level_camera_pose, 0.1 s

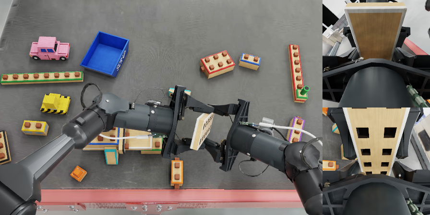R 136 653 298, -66 50 57, 20 -61 76, 63. L 115 626 282, 97 25 -3, -18 62 -77, 63. Camera 840, 3 88 47, 100 -3 0
R534663325434550557520439576063 L529657320597525497482562423063

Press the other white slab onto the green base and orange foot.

R534663325434550557520439576078 L529657320597525497482562423022
